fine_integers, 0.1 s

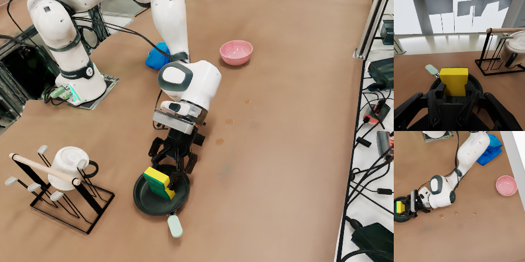R 526 -304 54, -13 -86 -50, -99 14 1, 48. Camera 867 -608 730, -35 56 -75, 91 41 -13
52579,-30362,5397,14505,-16626,8309,4771

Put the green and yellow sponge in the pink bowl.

52580,-30362,5397,14492,-16621,8311,782
